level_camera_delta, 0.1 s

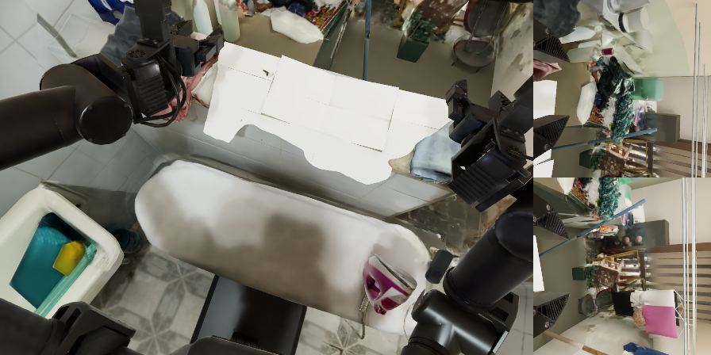R 430 478 340, 41 37 83, 90 0 -44, 61. L -137 478 500, 24 42 88, 96 -1 -26, 62. Camera 1012, 0 95 31, 100 0 0

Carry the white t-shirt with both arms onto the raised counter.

R502500499500501500501 L500500500500500500501
